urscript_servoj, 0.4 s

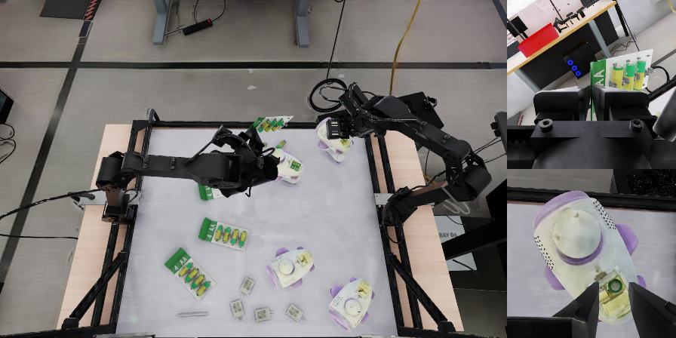R joints -49 78 67 -61 13 35, 244 -298 181, 36 3 -93, 8 -100 0, 20. L joints 0 111 103 -41 -74 162, 162 17 326, 96 -20 -21, -28 -84 -47, 1. Camera -287 16 1031, 42 0 -91, 1 -100 1
servoj([-0.8521, 1.3689, 1.1689, -1.0628, 0.2265, 0.6024]) # right
rq_move(191) # right
servoj([-0.0049, 1.9377, 1.7972, -0.7069, -1.2900, 2.8274]) # left
rq_move(250) # left

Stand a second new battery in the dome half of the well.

servoj([-0.6840, 1.4203, 1.4281, -1.1029, 0.1302, 0.6819]) # right
rq_move(196) # right
rq_move(255) # left
